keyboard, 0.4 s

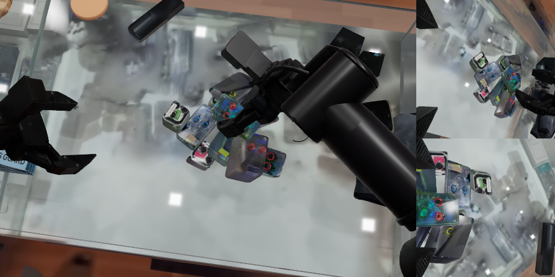R 52 978 395, -39 89 22, 59 6 81, 103. L -219 914 320, 62 74 26, 38 0 -92, 103. Camera 1061, 0 95 32, 100 0 0

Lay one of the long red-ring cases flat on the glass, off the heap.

R> d1 f12 s1 l1 x15
